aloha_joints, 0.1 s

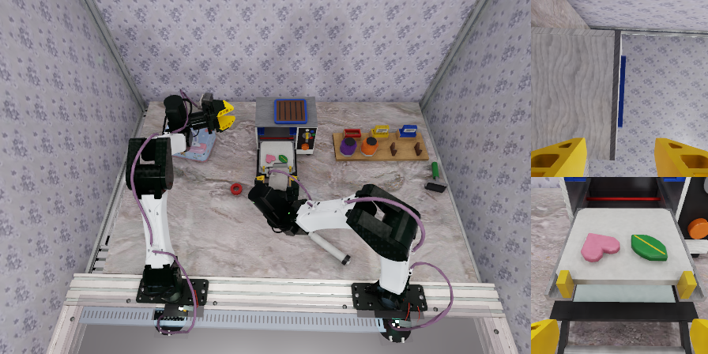R joints 61 108 56 13 53 33, 327 12 97, 92 2 -38, 2 -100 0, 79. L joints 3 132 86 45 74 -92, 536 168 170, 31 -95 -2, 5 0 100, 40. Camera -167 13 906, 53 4 -85, 3 -100 -2
[0.044, 2.302, 1.509, 0.780, 1.299, -1.605, 0.43, 1.070, 1.883, 0.980, 0.227, 0.925, 0.574, 0.85]

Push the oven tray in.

[0.044, 2.302, 1.509, 0.780, 1.299, -1.605, 0.44, 1.017, 1.919, 1.028, 0.275, 0.862, 0.498, 0.86]
